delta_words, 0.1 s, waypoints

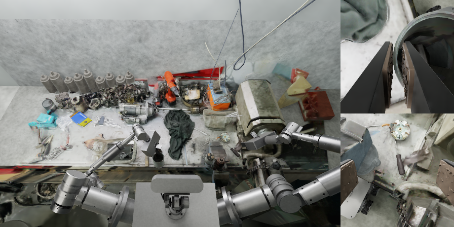R 478 1106 536, -19 90 39, 90 0 44, 78. L -72 1263 533, 41 90 -13, -30 0 -95, 7. Camera 1373, 0 83 56, 100 0 0

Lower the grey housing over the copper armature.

R right 0 tipaway 0 L right 8 up 50 away 2 tipaway 0 close 7
